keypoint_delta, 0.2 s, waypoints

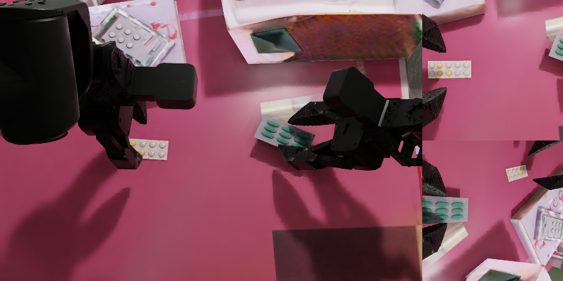R 117 815 283, -60 76 26, 40 0 92, 40. L -112 806 273, 17 99 -2, -7 -1 -100, 53. Camera 856, 0 95 32, 100 0 0

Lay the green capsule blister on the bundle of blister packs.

R443487515505501505498500493 L501500500497500505499499496
